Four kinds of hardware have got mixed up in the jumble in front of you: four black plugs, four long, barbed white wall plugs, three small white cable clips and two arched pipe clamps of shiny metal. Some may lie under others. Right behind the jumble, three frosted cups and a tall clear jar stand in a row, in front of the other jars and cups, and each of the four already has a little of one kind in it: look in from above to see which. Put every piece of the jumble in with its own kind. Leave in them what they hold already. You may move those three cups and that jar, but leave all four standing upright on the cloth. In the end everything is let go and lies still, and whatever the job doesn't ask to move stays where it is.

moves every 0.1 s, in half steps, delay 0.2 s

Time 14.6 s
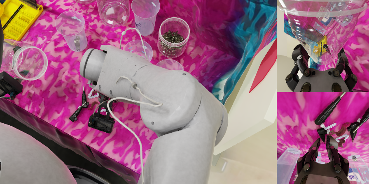C572 R478737318499600500405500531019e517619276 L408711345540510591550581469098e342653243

R500500500500500500495
hold
hold
hold
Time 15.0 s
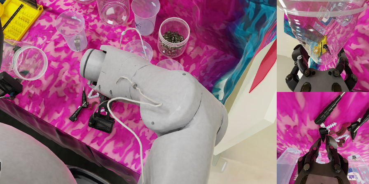C572 R478737318500600500405500531015e517619276 L408711345540510591550581469098e342653243

R500500500500500500485
hold
hold
hold
hold
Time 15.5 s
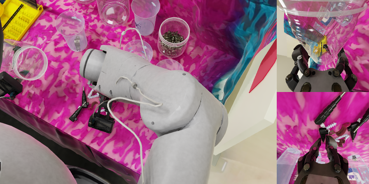C572 R478737318500600500405500531015e517618276 L408711345540510591550581469098e342653243

R500484500
R500466500
R500442504
R501428506e509436500
R501452506e503454501
R504482507
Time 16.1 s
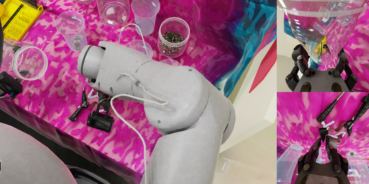C572 R478728317499600499405499532015e518613276 L408711345540510591550581469098e342653243

hold
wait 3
R493482499500518500490
R487464501498536501490
R477442504498554505490
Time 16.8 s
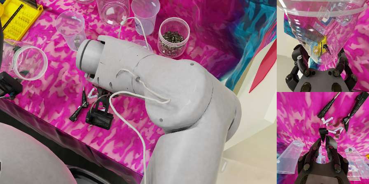C572 R478725318501600500407501536015e520609276 L408711345540510591550581469098e342653243

R475432505500566504490e526484490
R469428501499570507490e512468493
R475422505499572503490
R472420507499576503490
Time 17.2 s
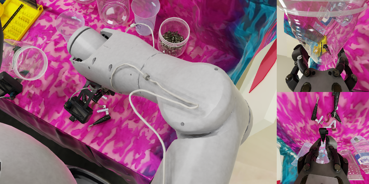C572 R473714318497600499430499572015e523606275 L408711345540510591550581469098e342653243

R466422505499578503490e478430498
R459426505498578501490e474440498
R458434503498576501490
R448450501501570502490
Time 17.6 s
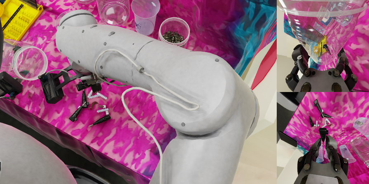C572 R465698319494600500486499599015e520596274 L408711345540510591550581469098e342653243

R441460501499566503490
R428470499497566504490e479520512
R421476503499568503490e477534515
R410504507498552505490
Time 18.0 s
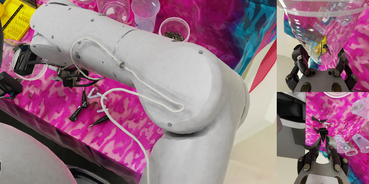C572 R456691319495600503532499595015e514593276 L408711345540510591550581469098e342653243

R407524518498536505490
R424540524499518503490
R438546525e445570512
R462542519e464566506
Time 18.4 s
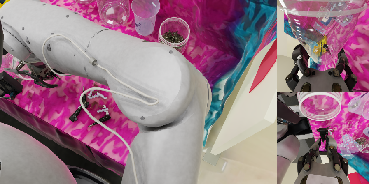C572 R439695324494600504558500582015e504603279 L408711345540510591550581469098e342653243

R468530509
R482516505
R493508504
R498504501500500500514
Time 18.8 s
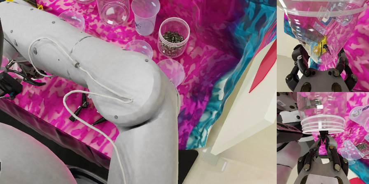C572 R434700325493600504558501582015e499610280 L408711345540510591550581469098e342653243

R498502501500500500511e504514500
R499502503500500500508e504514500
hold
hold
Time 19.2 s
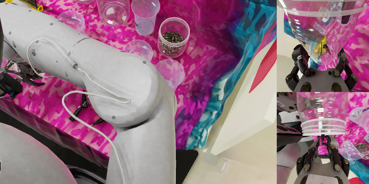C572 R434701325493600504557501582024e498612280 L408711345540510591550581469098e342653243

hold
hold
hold
hold
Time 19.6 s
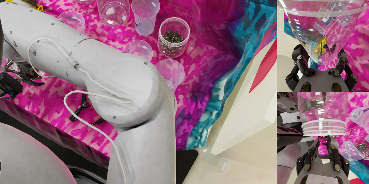C572 R434701326493600504558501582024e499612280 L408711345540510591550581469098e342653243

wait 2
R511482491
R523466485
R547460469500486500500
R565462457500472500500
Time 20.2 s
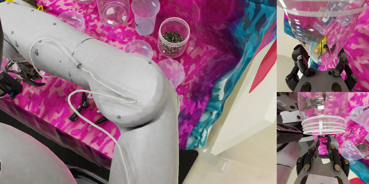C572 R436698324493600503558501582024e503610279 L408711345540510591550581469098e342653243

R573494455501454497500e582484482
R571522456502442495500e568500483
R567540447500438496500
R566546445500438496500
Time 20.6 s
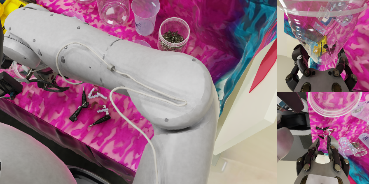C572 R449696316494600502528500596024e516606277 L408711345540510591550581469098e342653243

R568558449499438494500
R564570451499438494500
R555592455499446494500e532556484
R546610459497452495500e523576485
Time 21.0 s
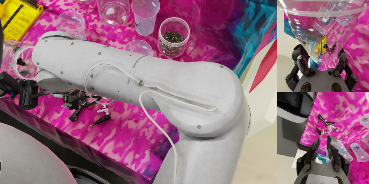C572 R463709306498600502476498597024e525610273 L408711345540510591550581469098e342653243

R528600464496466497500
R521580472496478497500
R510542485497490499500
R504516491
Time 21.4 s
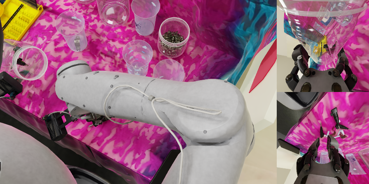C572 R469727301500600501454499589024e528618272 L408711345540510591550581469098e342653243

hold
hold
R500520500
R499538503500502500500
R499542498
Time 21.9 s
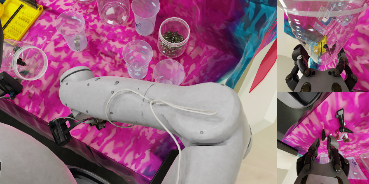C572 R469730301500600500455500589024e527622271 L408711345540510591550581469098e342653243

R498536497
R498522497
R501512497
R509504504
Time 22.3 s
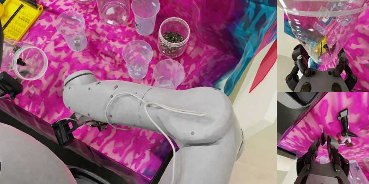C572 R469736300500600500455500589024e526625271 L408711345540510591550581469098e342653243

R519502510
R528500514
R531500515
R516502507e498484505
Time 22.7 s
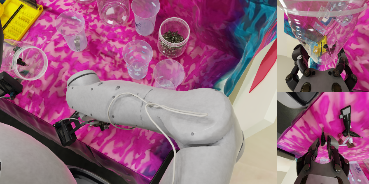C572 R473736302500600500455500589024e527625271 L408711345540510591550581469098e342653243

R502504499e490486508
R497500499500500500491
R499500498500500500491
R500500500500500500494
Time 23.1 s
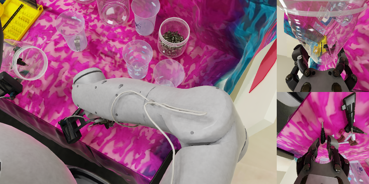C572 R474737303500600500455500590019e527624271 L408711345540510591550581469098e342653243

hold
hold
hold
R499500498500500500495
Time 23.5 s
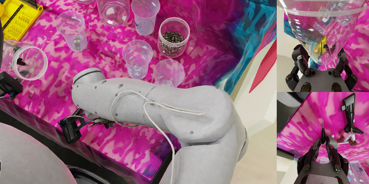C572 R474737303500600500456500590016e527624271 L408711345540510591550581469098e342653243

R499500498500500500495
hold
R499500498500500500506
hold
R500500500500500500490
hold
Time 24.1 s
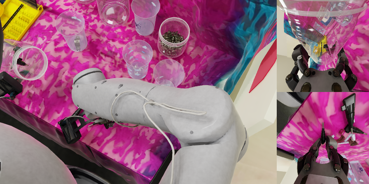C572 R474737302500600500456500590016e527624271 L408711345540510591550581469098e342653243

hold
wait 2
R500484500
R500468500
R499448503
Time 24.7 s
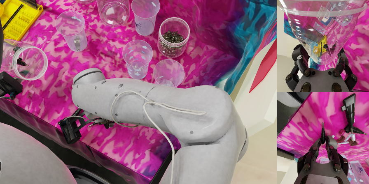C572 R474736302500600500456500590016e527622271 L408711345540510591550581469098e342653243

R500434504
R501456506
R501484506
hold
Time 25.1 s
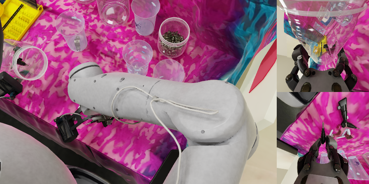C572 R473726303500600500456500590016e529617271 L408711345540510591550581469098e342653243

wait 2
R491472505501516502490
R483448510501534506490
R470418521503552510490
R466400526504564511490
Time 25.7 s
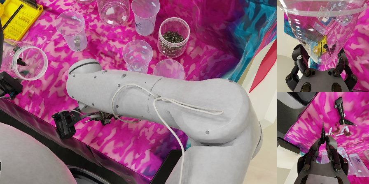C572 R472721303498600500467499594016e530614271 L408711345540510591550581469098e342653243

R457396531504566511490e517482490
R456402532504566511490e510496494
R437418535503568514490
R428430540503566514490
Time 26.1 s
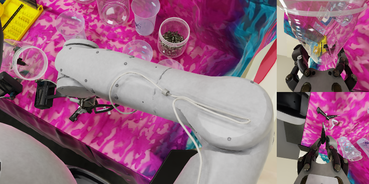C572 R463699309491599506523496597016e531609271 L408711345540510591550581469098e342653243

R409450551504566511490
R397464557504566511490
R396498551501544511490
R404526546499524507490
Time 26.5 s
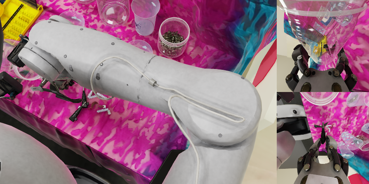C572 R446690320488598514566497575016e521611275 L408711345540510591550581469098e342653243

R425544535499512503490
R440548524
R461540517
R474530510e468532500
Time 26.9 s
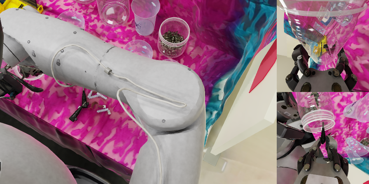C572 R433697327487598515572499570016e508617278 L408711345540510591550581469098e342653243

R487518505e485526497
R488510500
R494504501498500501514
R496502500500500500511
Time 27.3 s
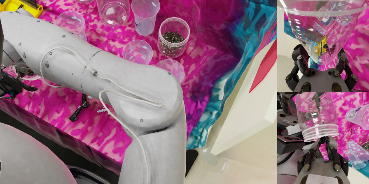C572 R430700329487598515572499570016e504621279 L408711345540510591550581469098e342653243

R497500499501500502508
hold
hold
hold
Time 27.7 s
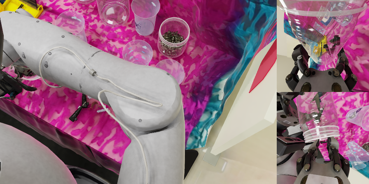C572 R430700329487598515571499570025e503621279 L408711345540510591550581469098e342653243

hold
hold
hold
hold
